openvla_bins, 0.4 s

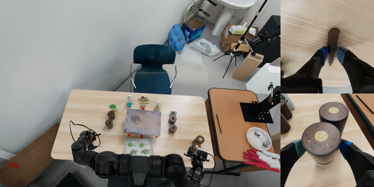R 393 380 1198, 21 -54 82, 97 22 -10, 58. L -377 342 1302, -10 31 94, -96 23 -18, 17. Camera 1309, 2 -52 -85

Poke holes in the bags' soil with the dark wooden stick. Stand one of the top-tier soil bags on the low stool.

127 128 128 128 128 129 120 128 124 122 128 129 127 0
